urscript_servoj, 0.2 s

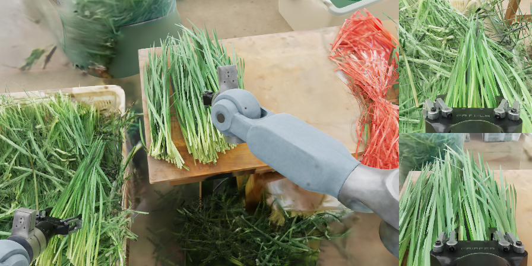R joints 15 81 -64 65 107 -24 42, 701 99 63, 63 23 -74, 34 -94 0, 47. L joints 11 -6 82 -105 -88 -15 -22, 337 435 -101, 62 1 -79, 1 -100 0, 79. Camera 125 20 913, 46 10 -88, 21 -98 0
servoj([0.2635, 1.4120, -1.1190, 1.1421, 1.8629, -0.4275, 0.7350]) # right
rq_move(138) # right
servoj([0.1972, -0.1027, 1.4254, -1.8284, -1.5347, -0.2557, -0.3819]) # left
rq_move(61) # left

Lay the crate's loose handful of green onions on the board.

servoj([0.2468, 1.4305, -1.1283, 1.1106, 1.8503, -0.4140, 0.7182]) # right
rq_move(246) # right
rq_move(162) # left
